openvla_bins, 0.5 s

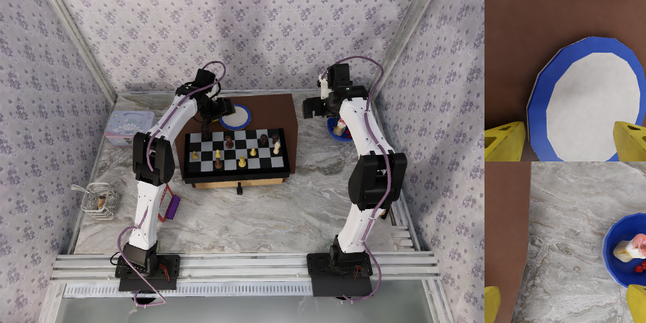R 272 -176 988, -3 -3 100, 100 -7 3, 87. L -70 -177 1093, 43 11 90, 87 -31 -37, 59. Camera 974, -1 -50 -86

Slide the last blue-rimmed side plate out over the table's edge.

128 128 128 128 128 128 241 138 127 128 131 128 127 165
